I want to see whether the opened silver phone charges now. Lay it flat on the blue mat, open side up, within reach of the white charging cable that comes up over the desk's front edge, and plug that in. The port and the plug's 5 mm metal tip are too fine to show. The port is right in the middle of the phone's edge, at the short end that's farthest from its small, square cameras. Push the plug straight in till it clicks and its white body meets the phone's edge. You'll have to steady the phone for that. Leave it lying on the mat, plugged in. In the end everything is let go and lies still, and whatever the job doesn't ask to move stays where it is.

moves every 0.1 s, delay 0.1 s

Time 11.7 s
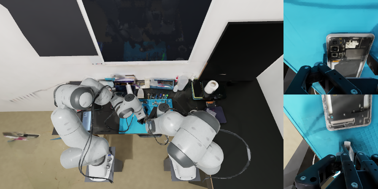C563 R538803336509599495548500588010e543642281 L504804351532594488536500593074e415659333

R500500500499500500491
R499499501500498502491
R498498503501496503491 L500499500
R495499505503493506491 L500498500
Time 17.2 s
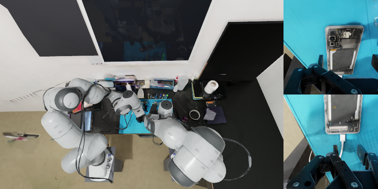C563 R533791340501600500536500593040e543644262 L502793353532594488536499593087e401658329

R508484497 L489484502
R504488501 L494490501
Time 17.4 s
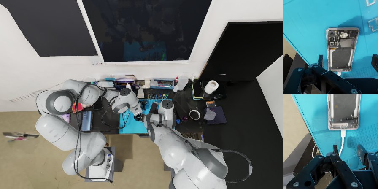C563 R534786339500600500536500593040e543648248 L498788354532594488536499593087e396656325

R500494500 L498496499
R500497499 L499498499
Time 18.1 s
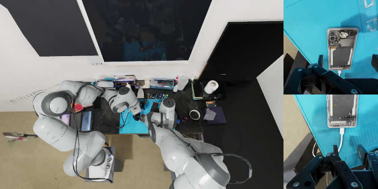C563 R535784340500600500536500593040e543649245 L497786354532594488537499593087e393656323

hold
hold
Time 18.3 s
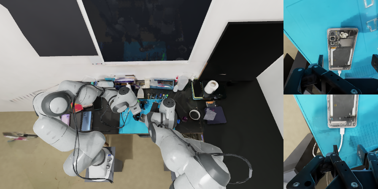C563 R535784339500600500536500593040e543649245 L497786354532594488537499593087e393656323

hold
hold
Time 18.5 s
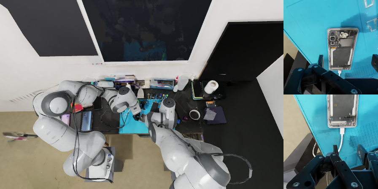C563 R535784339500600500536500593040e544649245 L497786354532594488537500593087e393656323

hold
hold
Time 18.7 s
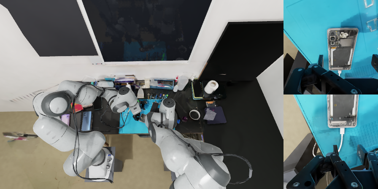C563 R535783339500600500536500593040e544649245 L497786354532594488537500593087e393656323

hold
hold
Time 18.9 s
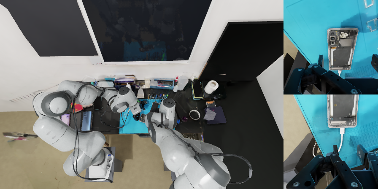C563 R535783339500600500536500593040e544649245 L497786354532594488537500593087e393656323

hold
hold
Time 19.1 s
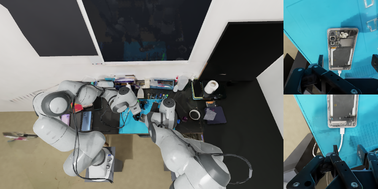C563 R535783339500600500536500593040e544649245 L497786354532594488537500593087e393656323

done
